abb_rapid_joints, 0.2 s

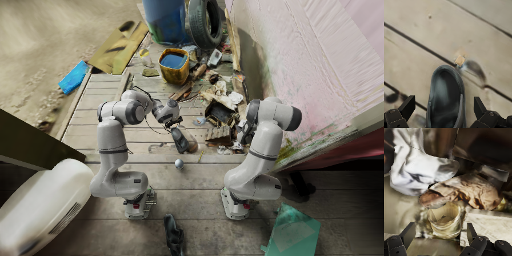R joints -10 39 -12 -138 -29 182 -93, 438 -478 -91, 6 -13 -99, 98 20 3, 80. L joints 4 48 -20 -114 49 155 -84, 539 121 -89, 6 5 -100, 47 -88 -2, 88. Camera -121 -25 1167, 45 0 -89, 0 -100 0
T_ROB_R: MoveAbsJ [-10.3,39.0,-12.5,-138.1,-28.6,182.1,-93.2], vmax, fine, tool0;
T_ROB_R: g_MoveTo 79.6;
T_ROB_L: MoveAbsJ [3.9,48.3,-20.0,-114.3,48.6,155.0,-83.8], vmax, fine, tool0;
T_ROB_L: g_MoveTo 87.9;

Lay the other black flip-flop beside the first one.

T_ROB_R: MoveAbsJ [-7.7,40.5,-14.7,-136.3,-34.1,180.6,-98.9], vmax, fine, tool0;
T_ROB_R: g_MoveTo 80.2;
T_ROB_L: g_MoveTo 88.2;
